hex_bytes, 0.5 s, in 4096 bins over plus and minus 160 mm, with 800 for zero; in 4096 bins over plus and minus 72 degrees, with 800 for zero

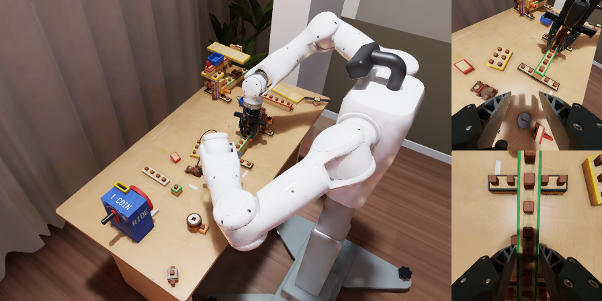R 93 999 1069, -9 98 -17, -88 0 48, 31. L -16 934 875, 5 80 60, 99 -9 5, 48. Camera 1036, 0 71 70, 100 0 0

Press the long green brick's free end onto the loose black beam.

7FF8017C2802801800FFF800800800800800800651
